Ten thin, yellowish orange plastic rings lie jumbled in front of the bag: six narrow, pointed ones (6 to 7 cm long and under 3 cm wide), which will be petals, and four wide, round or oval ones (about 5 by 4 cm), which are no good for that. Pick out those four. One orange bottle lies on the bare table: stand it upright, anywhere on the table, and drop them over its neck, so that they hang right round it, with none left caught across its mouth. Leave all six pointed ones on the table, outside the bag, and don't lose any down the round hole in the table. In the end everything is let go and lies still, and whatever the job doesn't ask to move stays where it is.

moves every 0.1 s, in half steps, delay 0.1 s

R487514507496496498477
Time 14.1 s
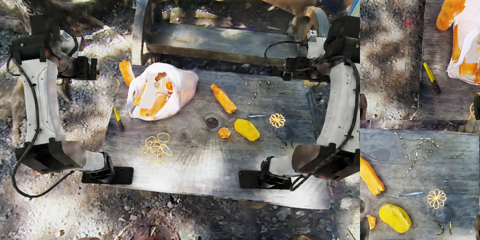C563 R596644368501588548600502495098 L418645370501589546600500498098

R474528517492492497477
R445558536483482496490
R427578552477478492500
R415594559471474491500
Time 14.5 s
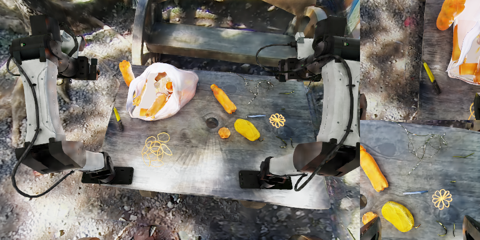C563 R589650371498591542600501504076 L418645370501589546600500498098

R415596559471476489500
R417594559473476489500
R415592559473476489500
R414590561475474488500
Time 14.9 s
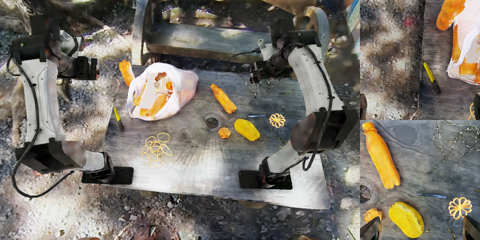C563 R573668380496597523598499521076 L418645370501589546600500498098

R412580569479474490500
R411574571481472492500
R409574571481470492500
R416572563481470492500
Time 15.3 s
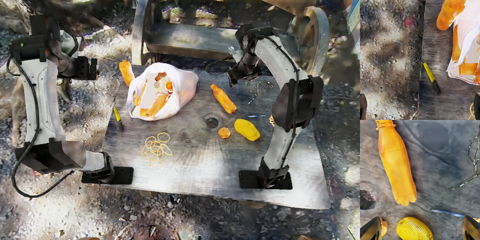C563 R558685389500600504593499536076 L418645370501589546600500498098

R421566558483472494500
R444542544490478497500
R459524536496482498500
R476504522502488500500
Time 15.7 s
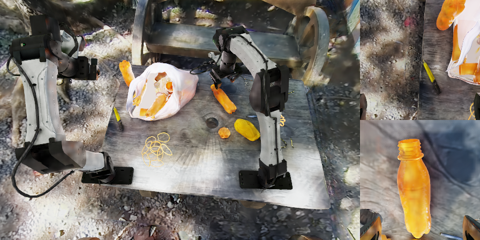C563 R547697397504600491588500547076 L418645370501589546600500498098

R484496518504492502500
R489494511504494502500
R491496511504494502500
R493498509504494502500
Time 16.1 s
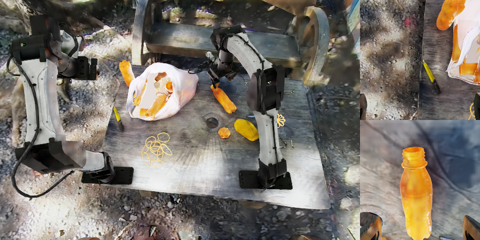C563 R545698398504600491587501549076 L418645370501589546600500498098

R493498509502494502500
R492498505
R494500505
hold
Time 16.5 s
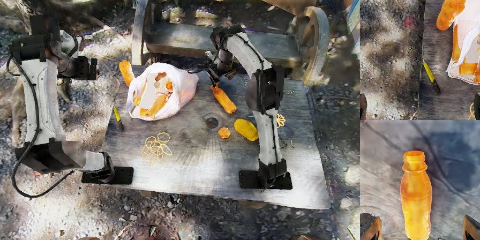C563 R545697399504600493586500551076 L418645370501589546600500498098

hold
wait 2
R505514487494500497500
R512528475489500491500
R520554456481500488500
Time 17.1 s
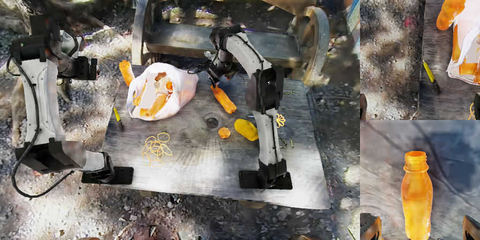C563 R545698399504600492586501552076 L418645370501589546600500498098

R526576443474498484500
R523580453483500488500
R521578466491500493500
R516558474495500494500
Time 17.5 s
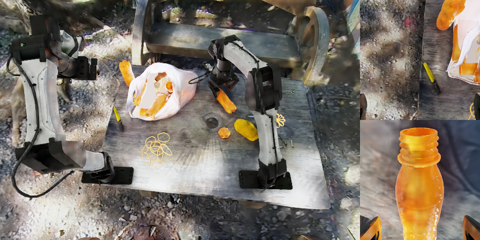C563 R547710392510598481585501552076 L418645370501589546600500498098

R514534479
R509512489
R509502491
R507496493
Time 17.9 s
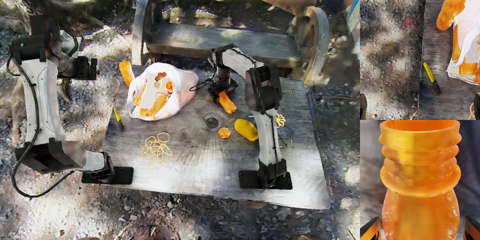C563 R549717390511597479585501552076 L418645370501589546600500498098

R507496493
R507496493
R505496493
R506492495
R502488502
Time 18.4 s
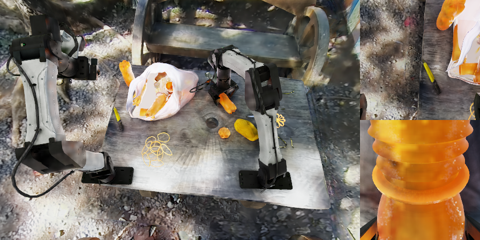C563 R549718388512597478585501552076 L418645370501589546600500498098

R500486504
R500486504
R500490502
hold
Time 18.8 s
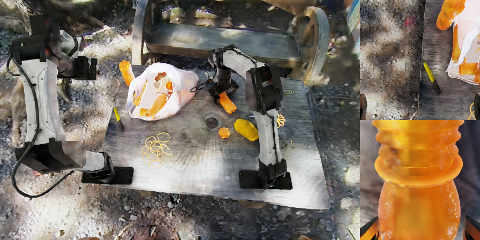C563 R549717389512597480585500552076 L418645370501589546600500498098

hold
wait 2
R500502500500500500495 L510506497498508504495
R500502500500500500495 L518510494497518506495
R500502500500500500490 L541522486494540517490
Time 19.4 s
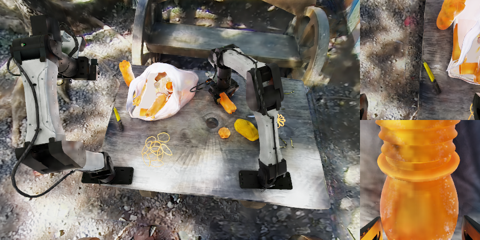C563 R549716389512597480585500552073 L419646370501589545600500497095

R500502500500500500490 L560530478492562525490
R500502500500500500490 L571534471493578531490
R500500500500500500490 L571530469495584535490
R500500500500500500490 L573530469496588537490
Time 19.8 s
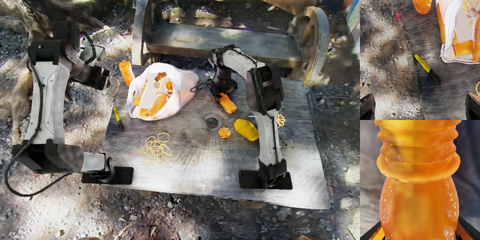C563 R549717389512597480585500552058 L429653367505593537594508467081

R500500500500500500490 L571532469494590537490
R500500500500500500490 L569536471494588537490
R500500500500500500490 L567536471494588537490
R502480496505496510490 L567540471494588537490
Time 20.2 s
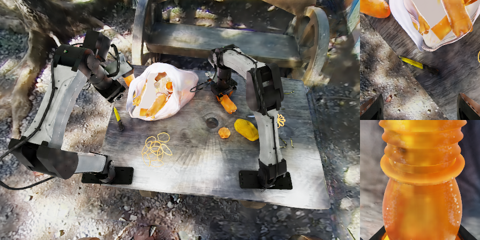C563 R549717389512597480585500552046 L443660361505596529566519427066

R503458492512490519490 L566544475492588537490
R496428480520480536495 L564556477491590531490
R487406473527474550495 L564564481490592525490
R470412463530468559495 L564572479492594517490
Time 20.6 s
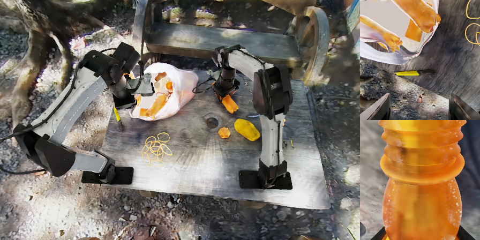C563 R550710387503599490582503557044 L454668356501598521522520405051

R453428454530464561505 L564578479489596515490
R438448444526462562500 L564580476487598513490
R434456438524462562500 L570582473485600510490
R432452439524462564500 L571582469483600508490
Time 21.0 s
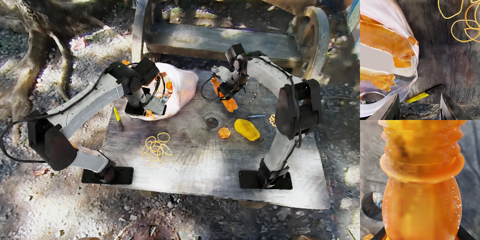C563 R544698381474596510569511571044 L464681354500599515474515405036

R430448439525460566500 L571582467483602508490
R427454437525460566500 L571582467483602508490
R425462433525460566500 L569580467483602508490
R422476427525460566500 L559574470482588506490
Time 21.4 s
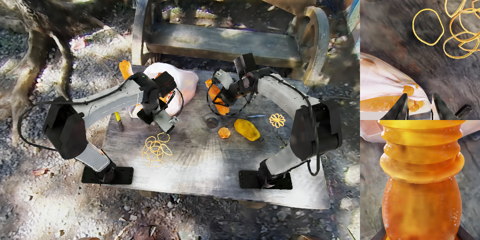C563 R535690374444580521551514585044 L475695350499600507431504428021

R418488422523458564500 L550570475484576504490
R419500416518458560500 L532558481490550501494
R419506412514458557500 L519548484492532499500
R431510416507462552500 L509528487494516497500
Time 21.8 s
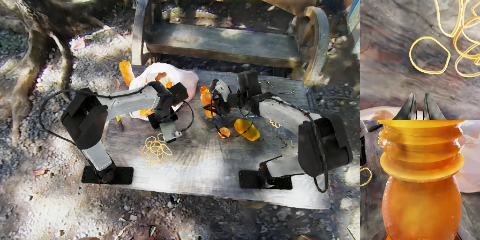C563 R523688366418551525531503595044 L481707348496600501411497454010

R440514422501466546500 L509514491496510496500
R453534432491472535500 L509506491496508496500
R462556438484476524500 L509504491496506496500
R477566456479482510500 L509504491496506496500
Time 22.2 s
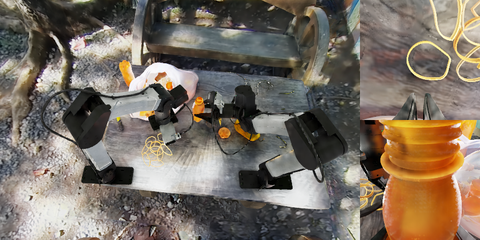C563 R514688358405524518516491598044 L481709348496600501410497457010

R489568469476488502500 L509504491496506496500
R496548480480492500500 L507504493496504496500
R496530482482492500500 L506504495
R494518484486494499500 L504502498
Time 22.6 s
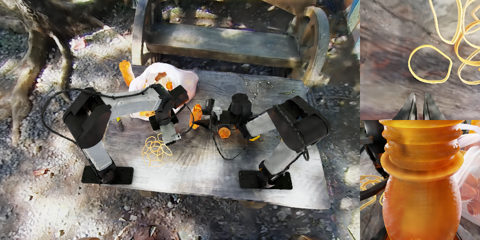C563 R512695355403522513513496599044 L482709347497600499409497459010

R495514486488494499500
R495514488490494499500
R495514488490494499500
R497514490492494499500
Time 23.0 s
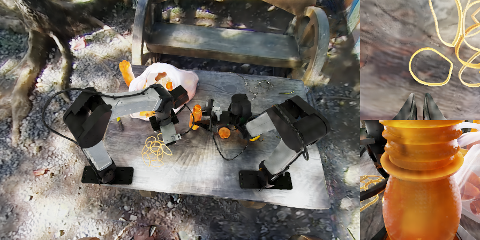C563 R512695354403522512512498599044 L483709347498600499409497459010

R497508494494496501500
R498502496
hold
hold
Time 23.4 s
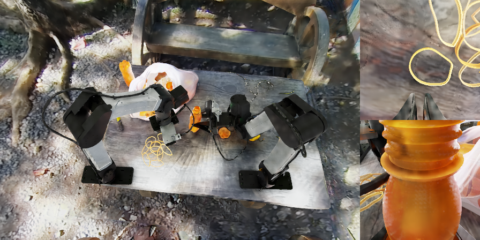C563 R512697353403523509510502599044 L483709347498600499409498459010

hold
hold
hold
hold
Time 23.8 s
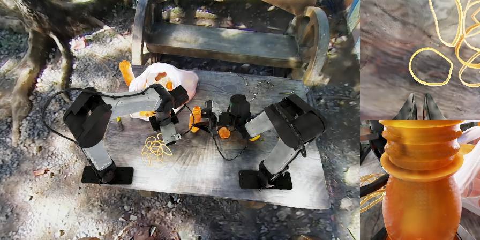C563 R512697353403522509510502599044 L483709347498600499409498459010

hold
R500506502
R500512502
R500514500
R502516500
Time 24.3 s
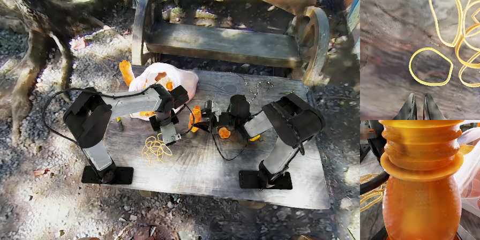C563 R512698353403522509510501599044 L483709347498600499409498459010

R502518500
R502518498
R504518498
R504520496
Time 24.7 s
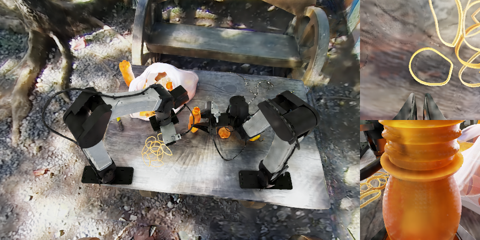C563 R511700354403521510510501600044 L483709347498600499409498459010

R504520496
R503522494
R506528495496502496500
R506530495493502495500
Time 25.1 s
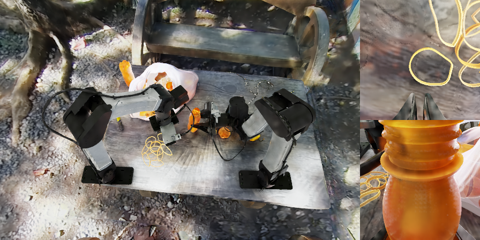C563 R511700354402519509509499600044 L483709347498600499409498459010

R500500500500500500500
hold
hold
hold
R500502500500500500532 L508512495487502495508
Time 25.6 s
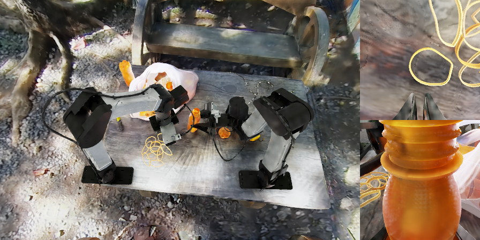C563 R511700353402519508508498600044 L483709347498600499409498459010

R500502500500500500532 L515524492477504490508
R500502500500500500517 L517522490477506490505
L520516496479504486500
L522510500482504484500
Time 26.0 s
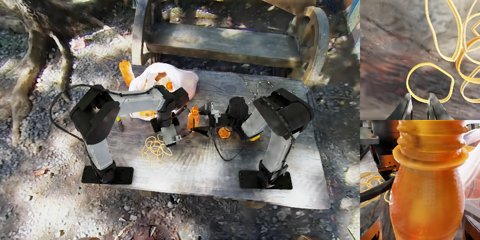C563 R511700353402519508508498600075 L483714344498599489408494461017

L522510504482504484500
L518506502484504485500
L517504506491502489500
L515504509497500490500
